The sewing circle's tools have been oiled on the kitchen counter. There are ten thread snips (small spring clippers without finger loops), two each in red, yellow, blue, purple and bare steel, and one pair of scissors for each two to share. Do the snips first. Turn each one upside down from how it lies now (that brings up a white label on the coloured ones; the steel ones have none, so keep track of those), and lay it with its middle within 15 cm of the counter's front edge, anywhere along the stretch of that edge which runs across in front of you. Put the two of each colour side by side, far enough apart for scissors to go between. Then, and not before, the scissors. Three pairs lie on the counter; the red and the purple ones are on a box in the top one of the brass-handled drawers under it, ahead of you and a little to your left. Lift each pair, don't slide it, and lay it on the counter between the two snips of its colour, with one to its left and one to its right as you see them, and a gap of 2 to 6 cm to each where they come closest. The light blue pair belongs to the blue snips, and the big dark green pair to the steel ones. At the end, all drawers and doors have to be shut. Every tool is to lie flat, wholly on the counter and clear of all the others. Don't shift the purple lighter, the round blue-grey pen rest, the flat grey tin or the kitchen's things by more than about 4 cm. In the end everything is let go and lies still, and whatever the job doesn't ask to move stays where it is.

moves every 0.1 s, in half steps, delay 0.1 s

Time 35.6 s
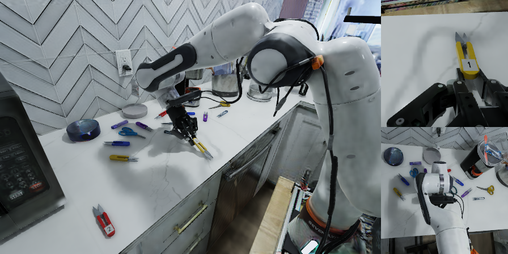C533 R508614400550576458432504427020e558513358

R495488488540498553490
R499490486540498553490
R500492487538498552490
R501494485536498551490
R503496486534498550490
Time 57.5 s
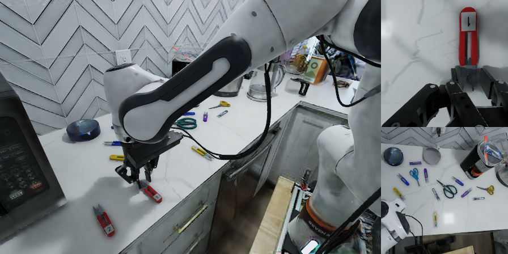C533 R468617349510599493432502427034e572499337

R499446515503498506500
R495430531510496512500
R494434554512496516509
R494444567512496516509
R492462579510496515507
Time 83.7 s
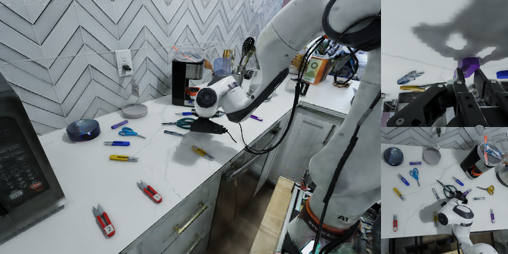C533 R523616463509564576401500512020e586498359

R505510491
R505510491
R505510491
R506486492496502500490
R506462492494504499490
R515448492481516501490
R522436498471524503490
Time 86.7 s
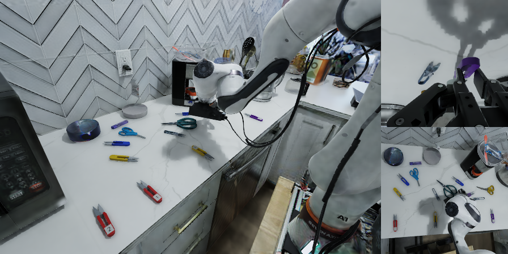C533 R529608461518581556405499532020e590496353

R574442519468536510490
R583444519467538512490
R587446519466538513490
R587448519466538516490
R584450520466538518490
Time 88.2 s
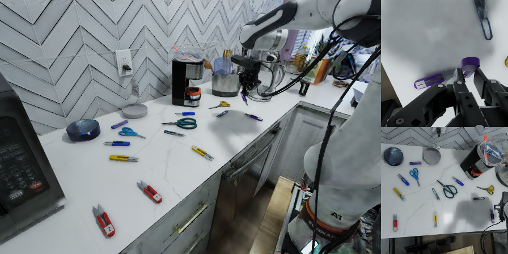C533 R575590476487599497455497589020e600497360

R560500537476536537490
R559500538477536538490
R559500538480536537490
R558502540484536539490
R555502541485536540490
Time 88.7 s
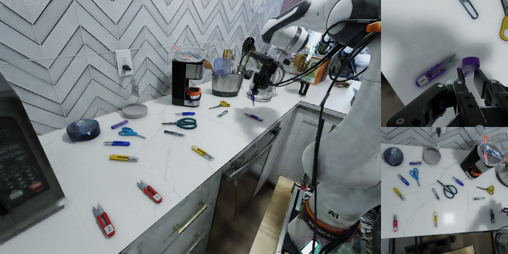C533 R589590483462592495480497598020e606500369

R554502543487534541490
R554502543487534541490
R551502545491534543490
R548504546493532544490
R543508550495532543490
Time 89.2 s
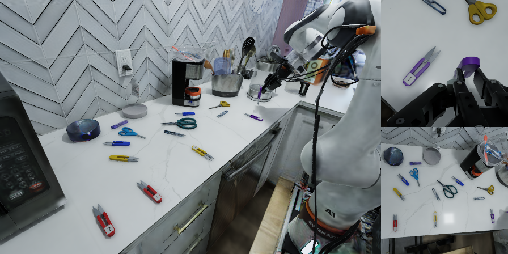C533 R602591492439579507507497600020e613503375

R542512552498532542490
R533516554500532543490
R526520557502532542490
R510524553506532540490
R499530549507534538490
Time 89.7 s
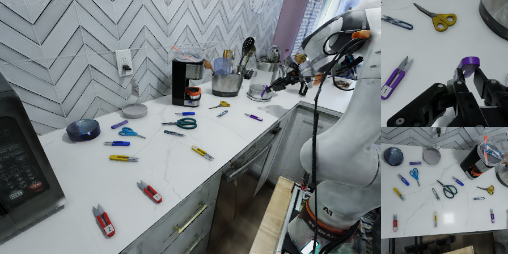C533 R610593502423558527531498595020e619508380

R490542531507530533490
R486550513507526529490
R499554493504516518490
R513556480500508509490
R528546472496502503490
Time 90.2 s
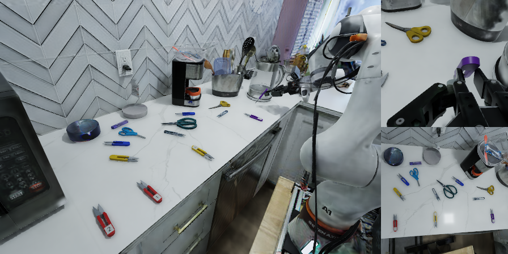C533 R613602506421544542547499588020e622510382

R537536472495500497490
R539534469491498491490
R539538462486498484490
R527542458478500470490
R519544456470504459490
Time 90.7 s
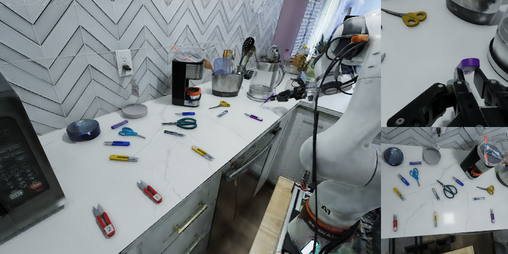C533 R622606502424548544549497587020e623510382

R507540458464510453490
R498534461461514450490
R491530461460516451490
R491530461460518451490
R491534457457518452490
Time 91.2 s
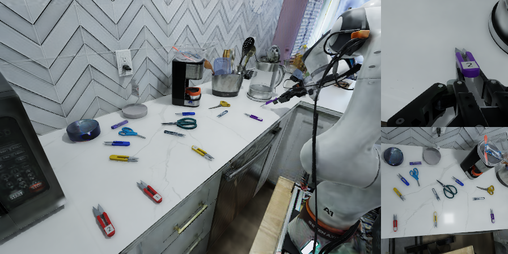C533 R626609499449578537555497583020e615505377

R491536457457518454490
R490536459458518455490
R491534461458518455490
R492534464461518459490
R493534467462518461490
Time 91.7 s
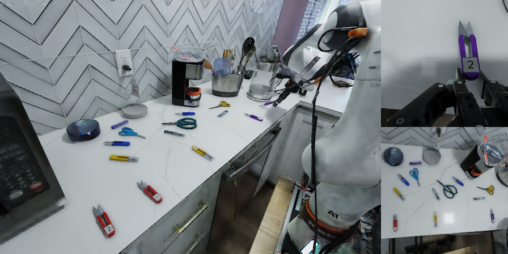C533 R625613495473594522562499579020e609504376

R495528475469516470490
R499528481475512475490
R501530485476510481490
R503530486477508483490
R501526489482508488490
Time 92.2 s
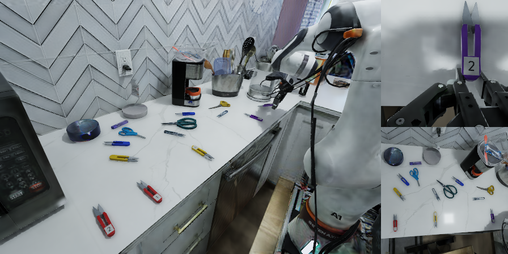C533 R625616492488598513566498575020e606504376

R500522491484506492490
R499516493486504492514
R502512492488504493514
R502512492488504493514
R501510494489504494507
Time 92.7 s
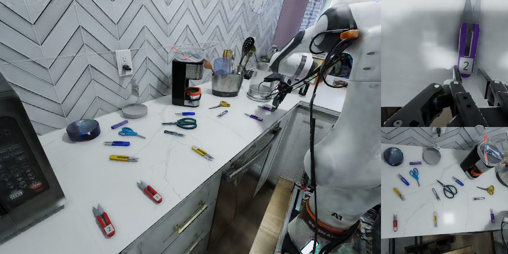C533 R625617491489599510567499574034e605505378

R499504497491504495500
R497500501495502497500
hold
hold
hold
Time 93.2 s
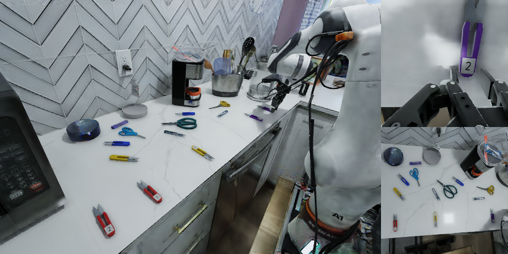C533 R625618491492599507568501573034e604506379

hold
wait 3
R499480497
R499462497
R496454498500482500500
R495450497499466497500
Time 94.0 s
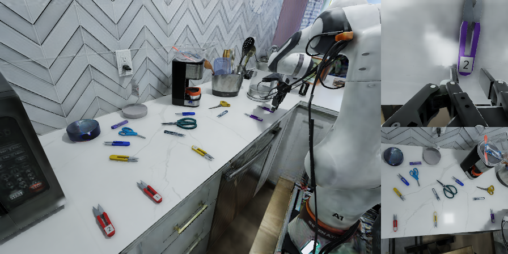C533 R625615491492600506566501575034e604506379

R490456497497450496518
R488466498497444496518
R488478498499456497515
R489488499500472500505
R492494498502484501500
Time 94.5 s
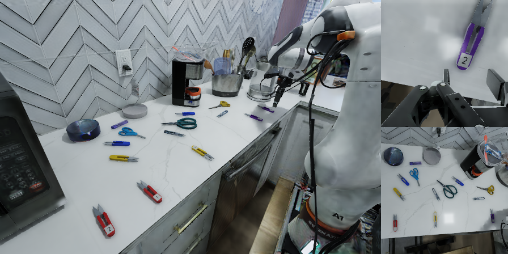C533 R624610492494600503548501588052e604505378

R495496497501490503500
R495496497501492503500
R495496497501492503500
R495496497501494503500
R496496498
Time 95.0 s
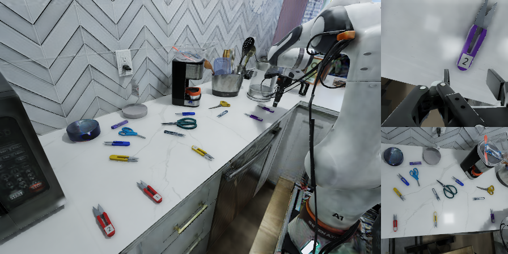C533 R624610492494600502544501590052e604505378

R497494496
R499496497
R499496497
hold
hold
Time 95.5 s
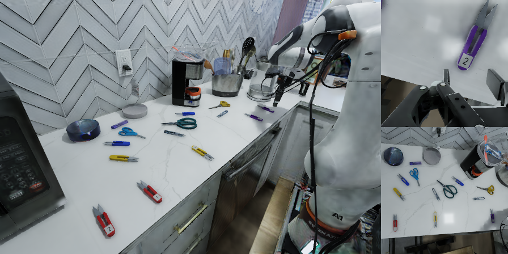C533 R624609491493600503543501590052e605505378

R496502498
R496502498
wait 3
R494498499499484497500
R488492501499468497500
R484486500498454495500
R483482502498448492500
R482480504498444490500
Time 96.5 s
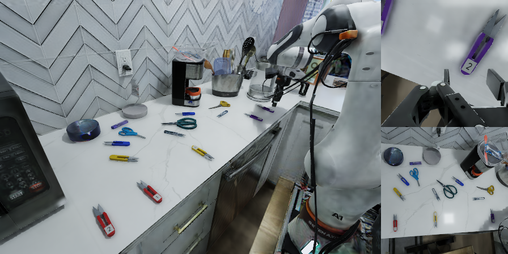C533 R620608491492600501523501597052e604505377

R483480507499442488500
R481482506500442487500
R479484505500442487500
R475486505500442487500
R475488505500442487500
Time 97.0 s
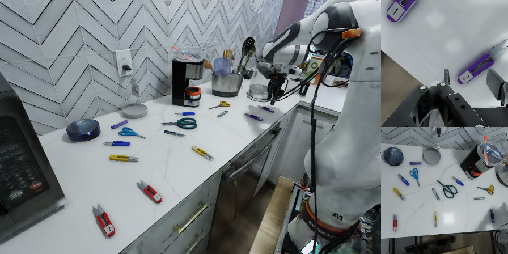C533 R615606491496600500490500600052e603504376

R474488502500442487500
R474490502500442487500
R474490502502442488500
R475490500503442486500
R475492500505442487500
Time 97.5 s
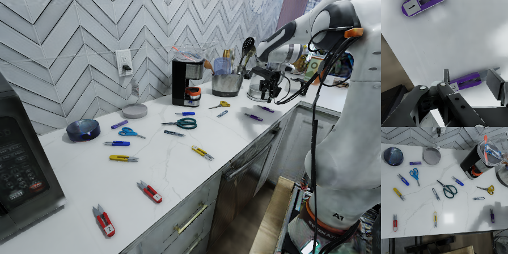C533 R608604492500600500455500590052e602503375

R475492500507442488500
R474494502508442489500
R473496504510442490500
R472496506510440490500
R472496506510440490500
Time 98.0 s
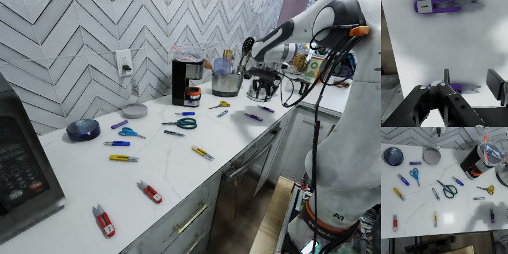C533 R601603491502600502427500568052e600502373

R472496506512442490500
R472496506512442490500
R471496503514442491500
R471496503514442491500
R471498503514440491500
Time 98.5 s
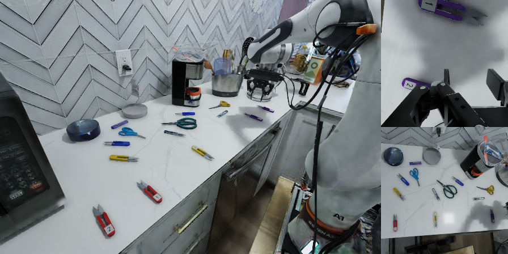C533 R593602491502600507407499537052e600500370

R470498502514440491500
R469498504513442493500
R467498503514442496500
R467498503513442498500
R464500503514442499500
